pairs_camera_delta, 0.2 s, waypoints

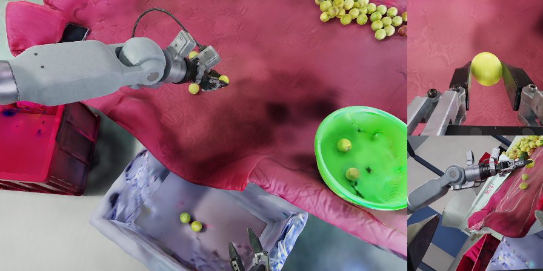R 79 217 683, -36 -92 15, 49 -5 87, 101. L 55 -158 895, 63 0 78, 50 76 -41, 31. Camera 1166, -1 -34 -94

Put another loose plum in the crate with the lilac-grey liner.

R: position x=+0 y=+0 z=+0 | L: position x=-4 y=+37 z=-47 rotation rx=-3.2 ry=+6.4 rz=+0.9 grip=-6
